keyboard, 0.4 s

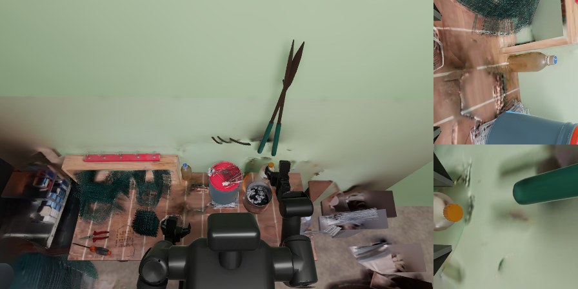R 307 1184 571, 1 55 84, 100 2 -2, 67. L -187 1324 342, 11 61 78, 99 3 -16, 107. Camera 1479, 1 86 52, 100 -1 0

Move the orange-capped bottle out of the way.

R> a1 f25 w34 i6 j3 x1
